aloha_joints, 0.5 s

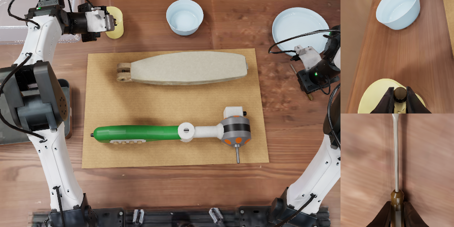R joints -20 125 85 -48 -3 -41, 384 -392 13, 5 2 -100, 34 -94 0, 12. L joints 6 142 117 -41 51 96, 563 191 107, 36 -75 -55, -87 -6 -49, 11. Camera 14 20 917, 31 0 -95, -2 -100 -1
[0.097, 2.478, 2.048, -0.708, 0.891, 1.667, 0.12, -0.352, 2.178, 1.489, -0.832, -0.045, -0.718, 0.12]

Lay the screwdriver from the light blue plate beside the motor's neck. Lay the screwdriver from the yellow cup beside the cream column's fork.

[0.091, 2.434, 2.116, -0.816, 0.890, 1.669, 0.00, -0.362, 2.160, 1.629, -1.048, -0.009, -0.718, 0.00]
